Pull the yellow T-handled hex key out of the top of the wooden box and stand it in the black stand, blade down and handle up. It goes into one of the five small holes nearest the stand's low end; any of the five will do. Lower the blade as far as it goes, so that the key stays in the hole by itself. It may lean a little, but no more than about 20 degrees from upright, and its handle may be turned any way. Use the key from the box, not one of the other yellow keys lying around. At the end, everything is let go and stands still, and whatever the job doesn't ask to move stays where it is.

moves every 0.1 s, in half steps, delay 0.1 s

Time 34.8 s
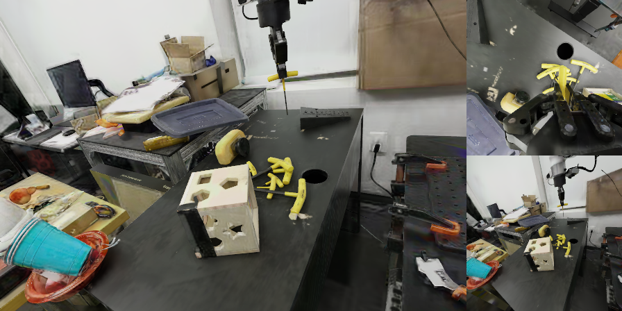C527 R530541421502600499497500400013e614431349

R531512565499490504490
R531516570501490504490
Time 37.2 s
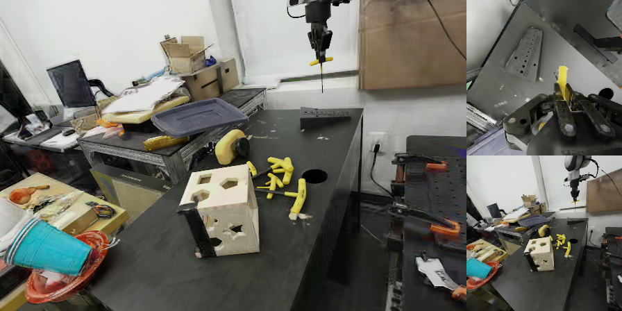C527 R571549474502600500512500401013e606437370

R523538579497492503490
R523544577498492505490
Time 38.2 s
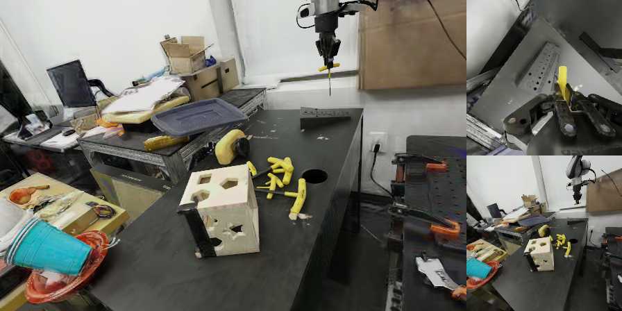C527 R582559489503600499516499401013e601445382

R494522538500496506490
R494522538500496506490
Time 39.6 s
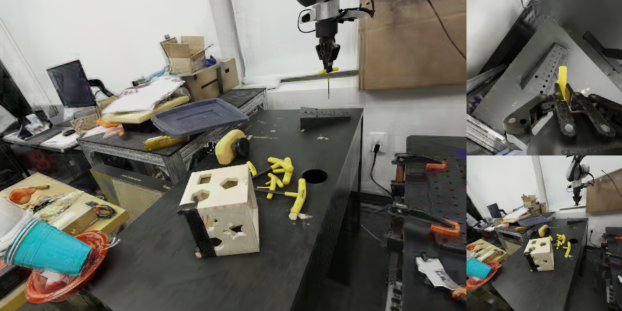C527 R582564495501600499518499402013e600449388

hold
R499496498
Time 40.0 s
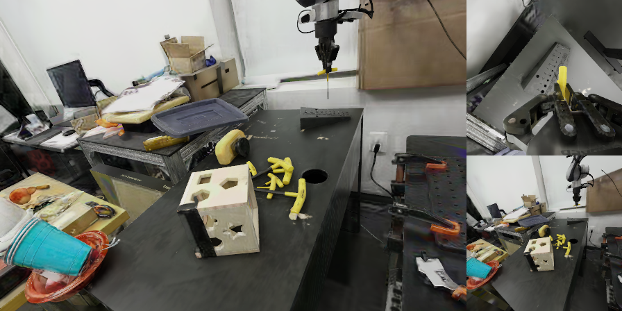C527 R582564496500600499518499402013e600449388

R501498496
R501498496
R501498496
R501498496
R501498496
R501498496
R501498496
R501498496
R502500495
R502500495
R501500496
hold
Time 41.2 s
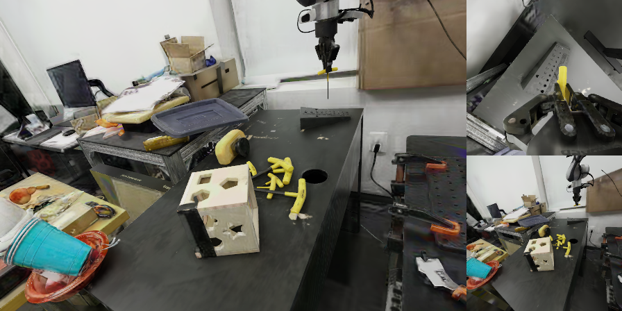C527 R582564496500600499518499402013e600449388

hold
hold
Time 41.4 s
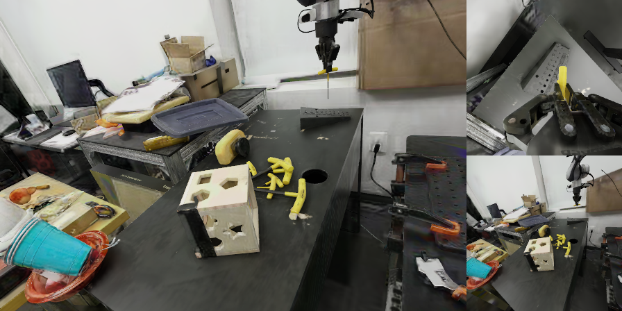C527 R582563495500600499518499402013e600449388

hold
R499510498
R501520496501500497490
R502536493
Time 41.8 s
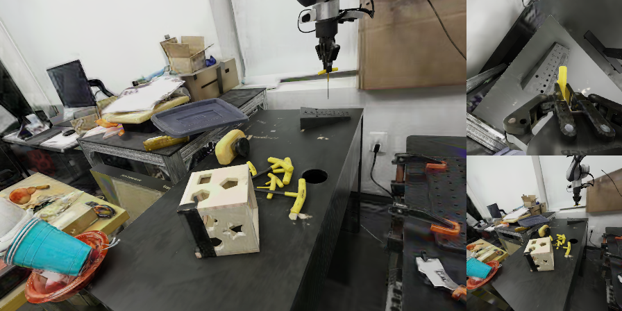C527 R582564495500600499518499402013e600449388

R502546493501500496490
R502550495
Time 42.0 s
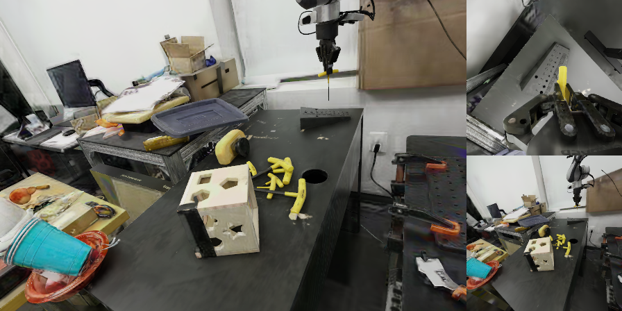C527 R582567494500600500518500402013e600449388

R502550499
R501540504
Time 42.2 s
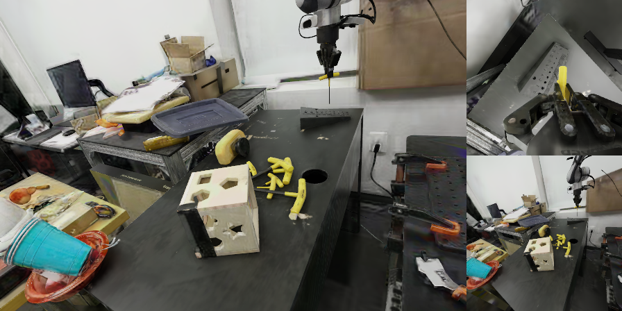C527 R582569493500600500518499402013e600449388

R500534506501500496490
R499530509
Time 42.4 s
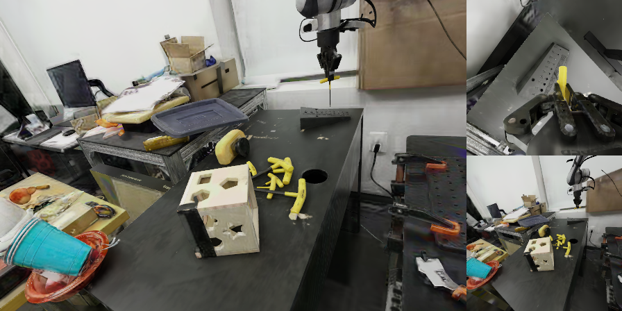C527 R583572493501600500518499402013e599450389

R499528509
R499528509
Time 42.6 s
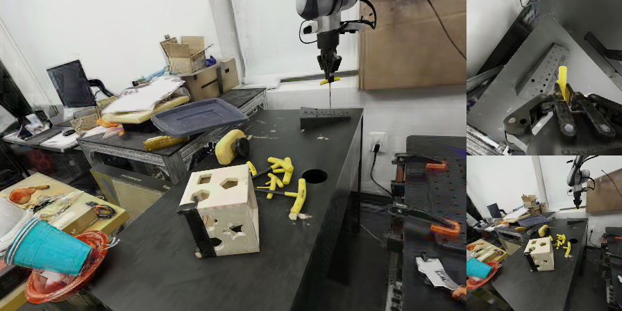C527 R583573493501600500518499402013e599451389

R499524509
R499522509
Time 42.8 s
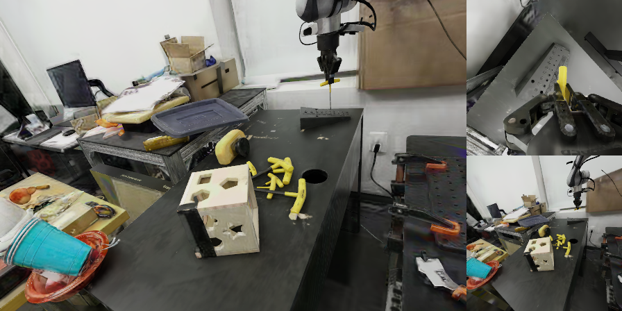C527 R583574493502600500518499402013e599451390

R499522509
R499522509
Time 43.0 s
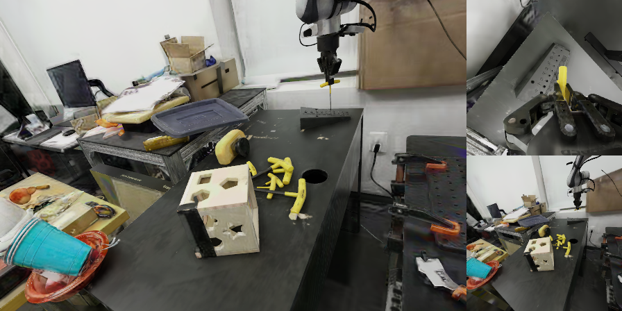C527 R583575493502600500518499402013e598451390

R498522507
R496520508
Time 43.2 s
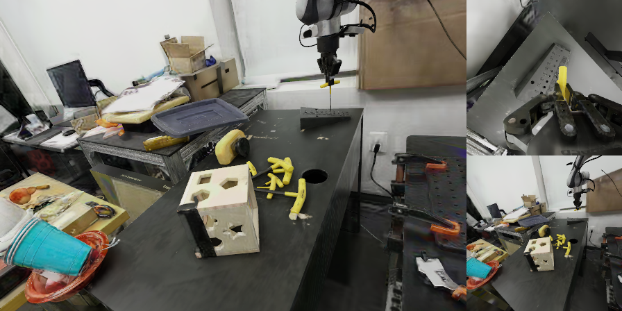C527 R583576493502600500519499402013e598452390

R497518510
R497514510
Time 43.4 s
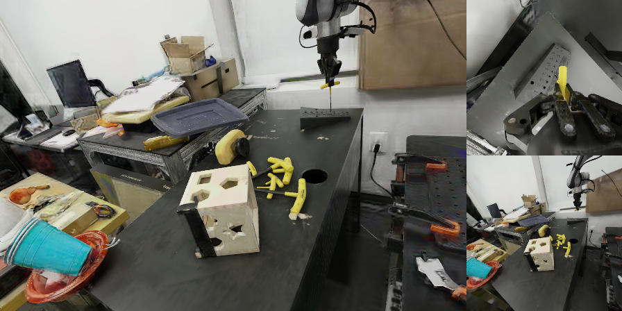C527 R583577493502600500519499402013e598452391

R499512509
R499512509
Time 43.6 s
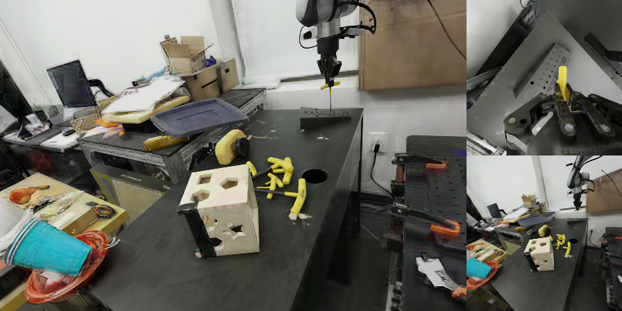C527 R583577493502600500519499402013e598452391

R499512509
R499510509
R499508509
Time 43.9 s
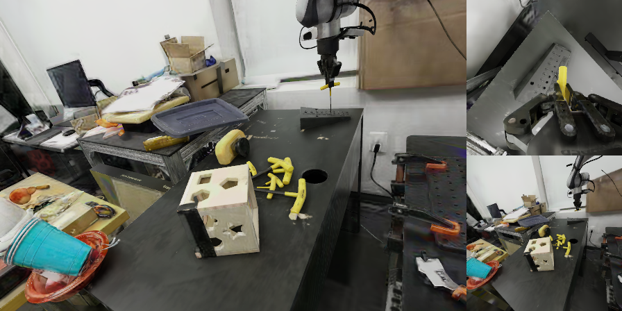C527 R583578493502600500518499402013e598452391

R497502510
R497500510
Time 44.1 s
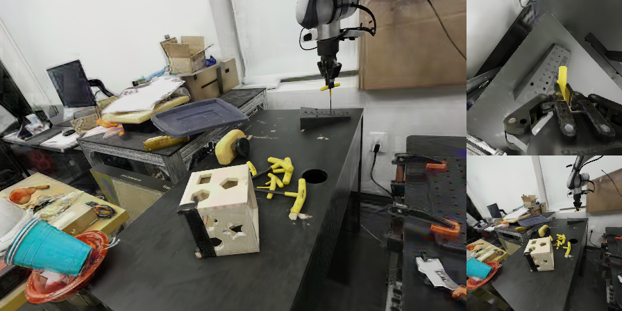C527 R583578493502600500518499402013e598453391

R498498507
hold
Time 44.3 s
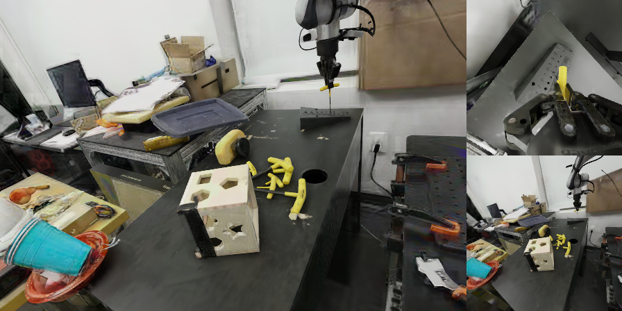C527 R582579494502600500518500402013e597453392

hold
hold
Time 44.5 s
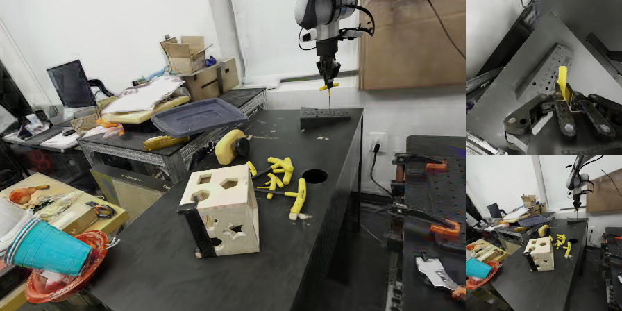C527 R582578494502600500518500402013e597453392

R503498497
R502498495
R502498495
R501498496
R501498496
R501498496
hold
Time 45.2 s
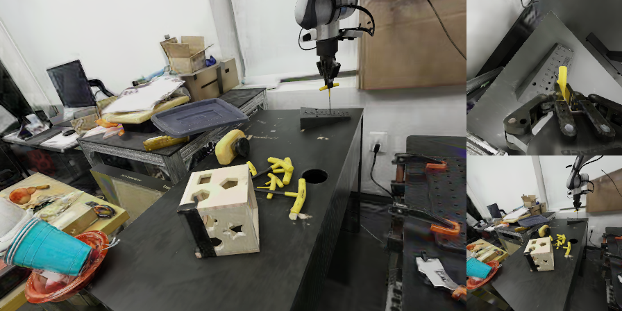C527 R582578494503600500518500402013e597453392

hold
hold
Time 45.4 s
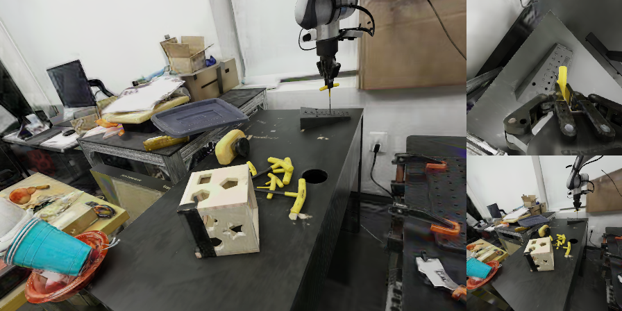C527 R582579494503600499518499402013e597454392

hold
R499502498
R497506497
R499506496
R499506496
R499506496
R499506496
R499506496
R499506496
R499506496
R499506498
R499504498
R499504498
R499504498
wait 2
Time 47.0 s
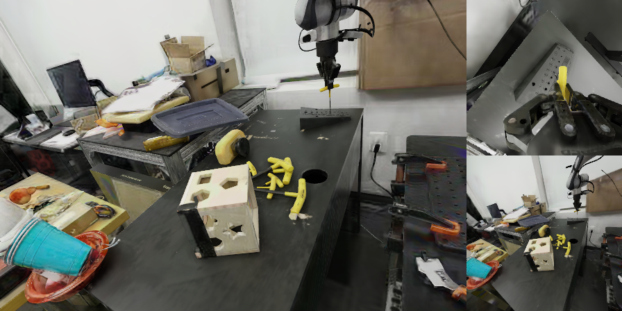C527 R582579493503600499518499402013e597454392

hold
R499498504
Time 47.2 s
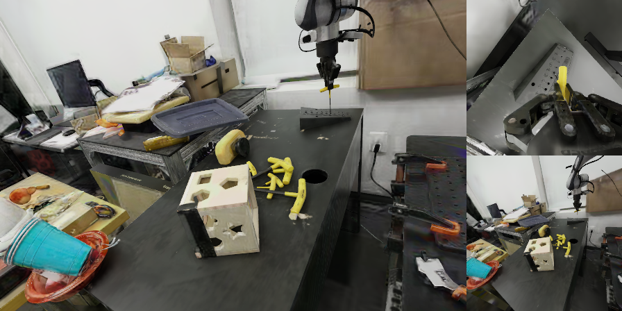C527 R582580493503600499518499402013e597454392

R499498504
R499498504
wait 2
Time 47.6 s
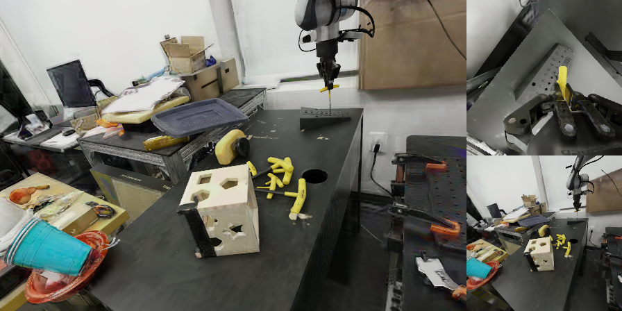C527 R582580493503600500518499402013e597454392

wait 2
R501502502
R500506500
R500510500
R500514500
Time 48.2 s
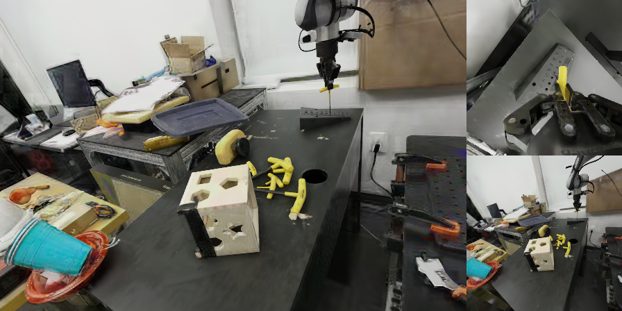C527 R582580493503600500518499402013e597454392

R500518500
R500520500
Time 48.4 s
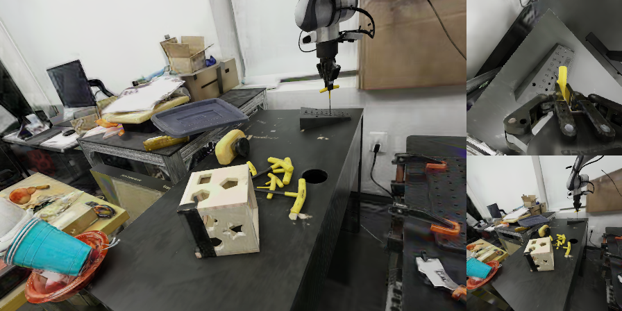C527 R582581493503600500518500402013e597454393

R500520500
R500520500
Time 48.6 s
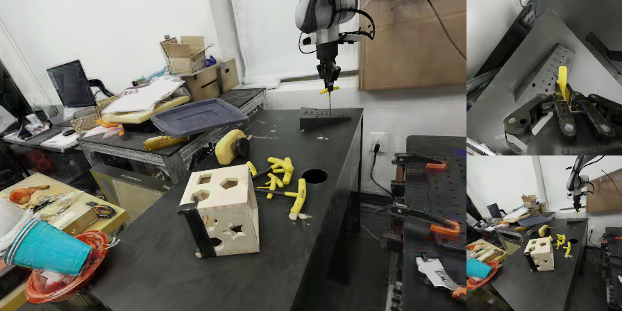C527 R582582493503600500518500402013e597454393

R500518500
R500516500
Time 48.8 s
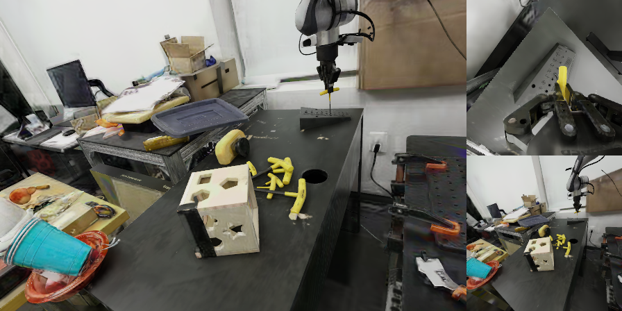C527 R582583493503600500518500402013e596455393

R500514500
R499512498
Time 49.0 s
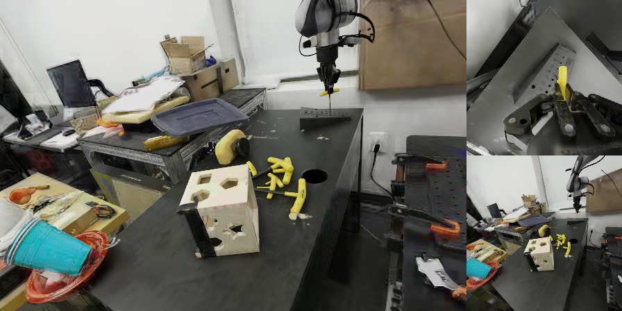C527 R582584493503600500518500402013e596455394

R499512498
R501514497
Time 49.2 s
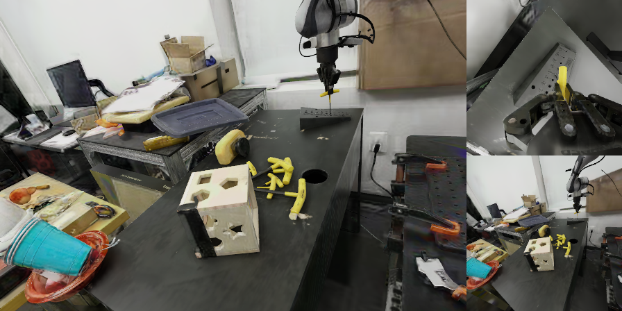C527 R582584493503600500518500402013e596456394

R501514497
R499514498
R499514498
R499514498
R501514497
R501514497
R500500500
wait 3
R500500500500500500540
R500500500500500500540
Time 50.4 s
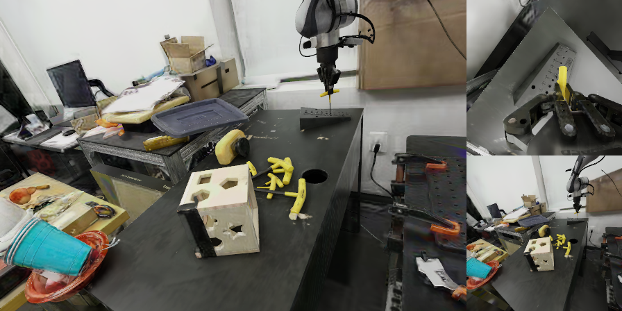C527 R582584493503600500518500402013e596456394

R500498500500500500540
R500498500500500500540
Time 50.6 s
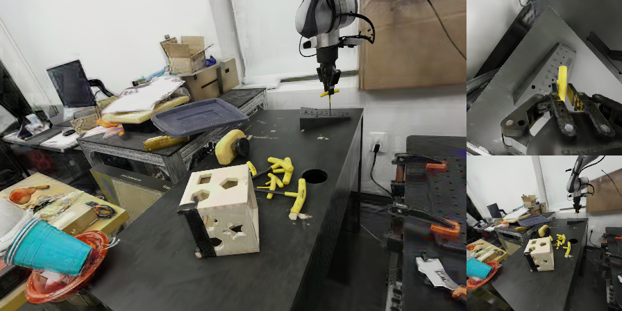C527 R582585493503600500518500402027e596456394

R500488500500500500540
R500478500500500500540
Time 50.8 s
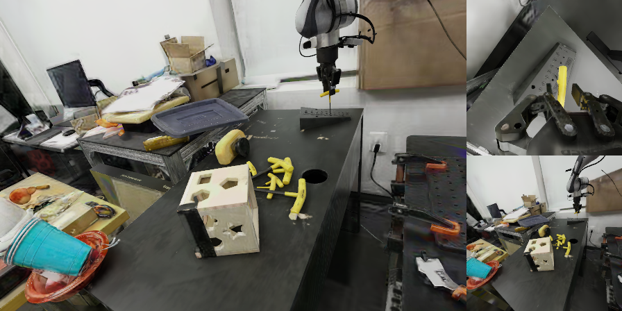C527 R582585493503600500518500402048e596456394

R500454500500500500540
R500430500500500500532
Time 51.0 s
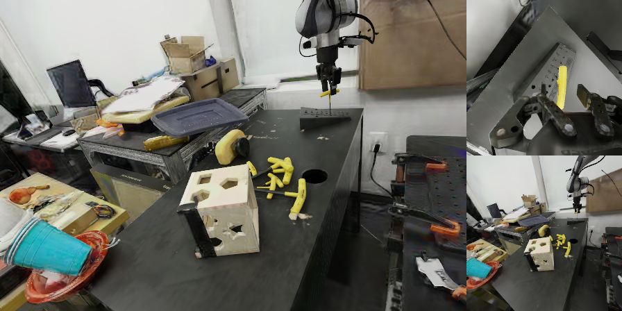C527 R582584494502600500518500402065e597455394

R502402499499500498524
R506384494497500499515
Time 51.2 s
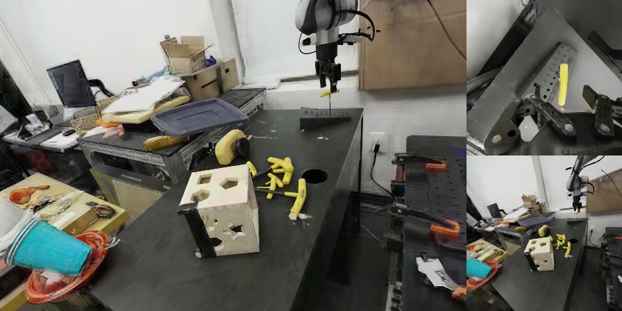C527 R581581494501600501518501402077e597454393

R510388492497500497507
R513400489496500495500
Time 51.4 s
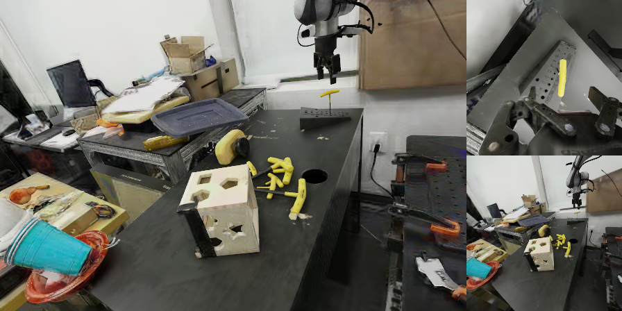C527 R580573495500600502518502402088e599451390

R515434488495502493500
R513462489495502493500
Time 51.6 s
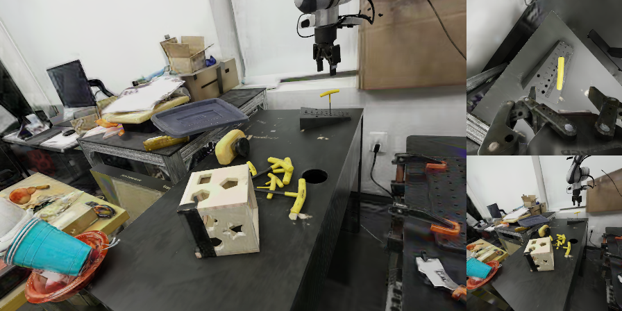C527 R580566495499600502518502402088e600449388

R514482491495502493500
R514490491495500493500
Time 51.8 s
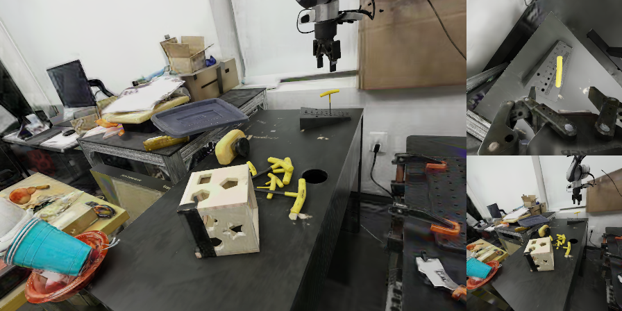C527 R580564494499600502518502402088e601448387

R514490493495500493500
R514490493495500493500
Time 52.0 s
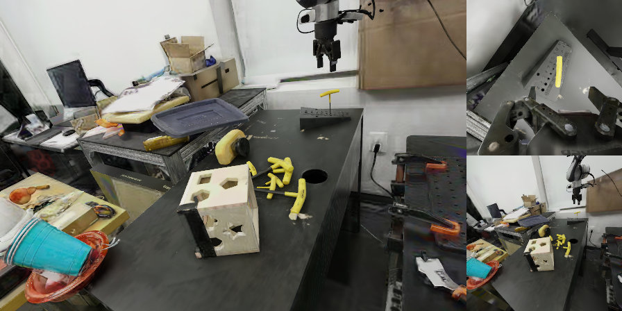C527 R581564494500600501518501402088e601448387

R511490496497502492500
R504490499
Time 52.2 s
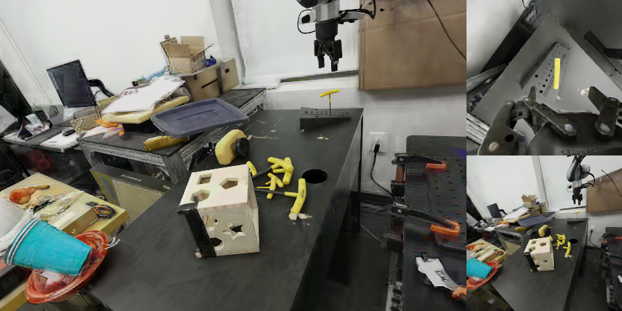C527 R582564494502600500518500402088e601448387

R497492499
R496496499
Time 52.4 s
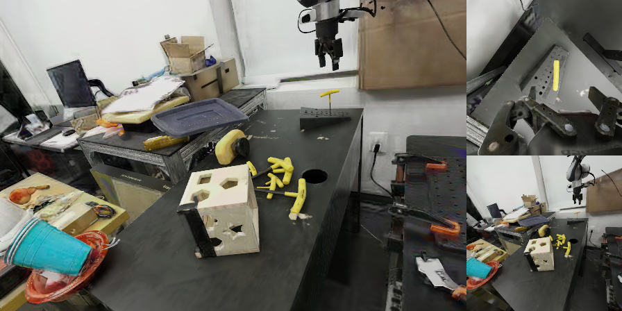C527 R582563494503600500517500401088e601448386

hold
hold
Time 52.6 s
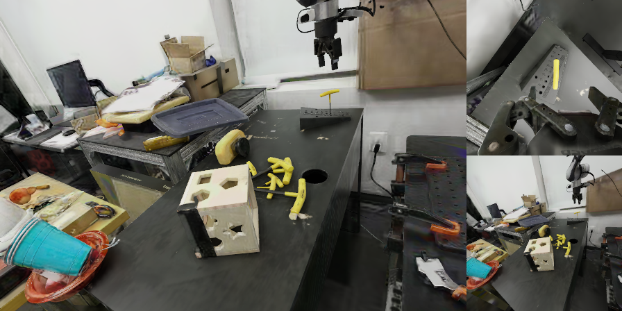C527 R582563493503600500517500401088e600448386

hold
hold
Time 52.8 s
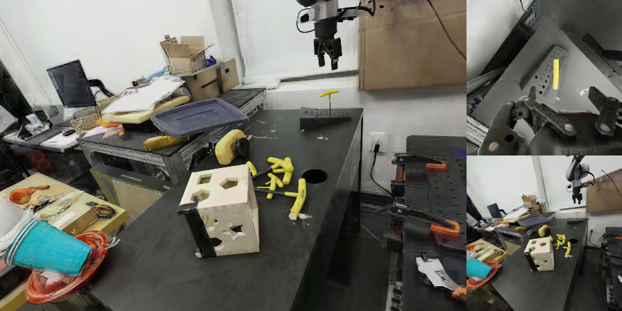C527 R582563494503600500517500401088e600448386

hold
hold
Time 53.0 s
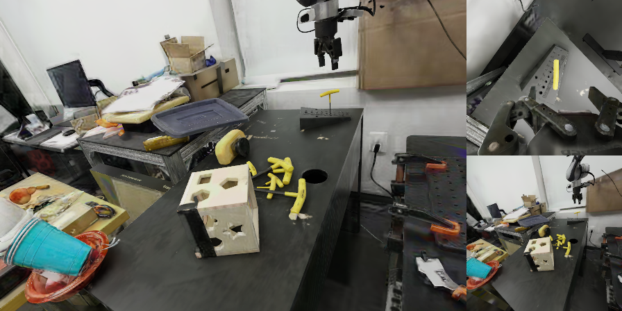C527 R582563494503600500517500401088e600448386

hold
hold
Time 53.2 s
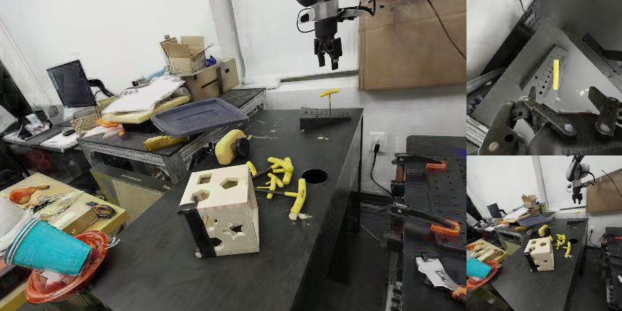C527 R582563494503600500517500401088e600448386

hold
hold
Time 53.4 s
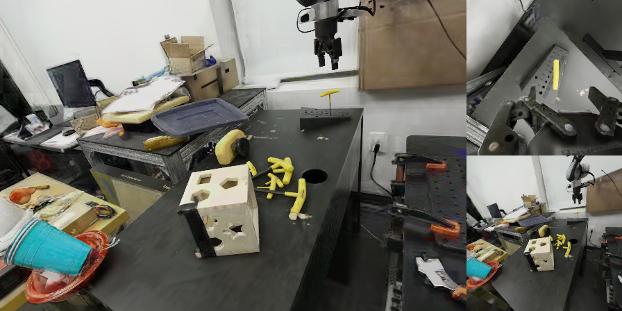C527 R582563494503600500517500401088e600448386

hold
hold
